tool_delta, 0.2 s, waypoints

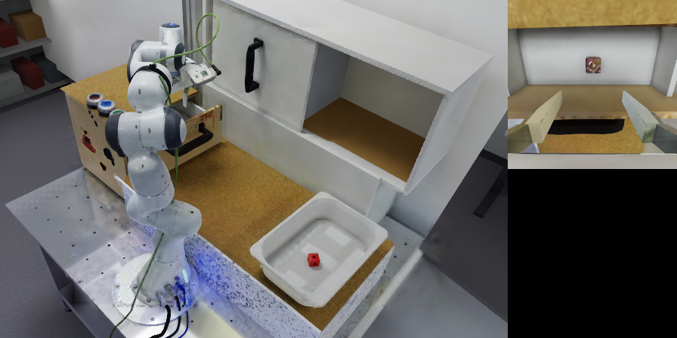R -250 932 1438, 0 100 0, 67 0 74, 78. Camera 1177, 4 65 76, 100 -6 0

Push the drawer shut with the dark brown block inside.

R446491497500501500501
